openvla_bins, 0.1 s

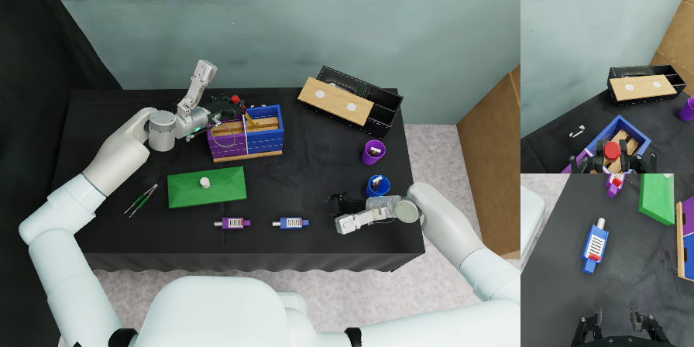R 209 104 1122, -66 9 75, -26 -96 -11, 34. L -65 -197 1046, 63 -39 67, 75 52 -41, 19. Camera 1177, -1 -37 -93

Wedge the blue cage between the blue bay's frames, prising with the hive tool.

119 133 133 106 125 140 123 128 128 128 128 128 128 0
